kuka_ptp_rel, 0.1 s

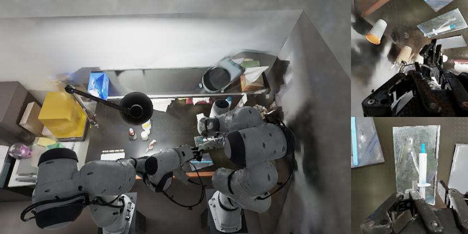R joints -33 -2 37 -156 3 154 85, 402 -275 93, 1 0 -100, 100 8 1, 39. L joints -62 -18 -17 -165 -38 201 -9, 214 -153 290, 42 -65 -63, 61 72 -33, 28. Camera -181 -16 1259, 53 -2 -85, -4 -100 0

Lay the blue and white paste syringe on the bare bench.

R: PTP_REL {A1 -0.60, A2 2.16, A3 -0.31, A4 0.11, A5 -3.54, A6 1.57, A7 2.29}
R: GRIP(38.1)
L: PTP_REL {A1 0.04, A2 -0.01, A3 0.02, A4 0.03, A5 0.01, A6 -0.08, A7 0.05}
L: GRIP(27.7)
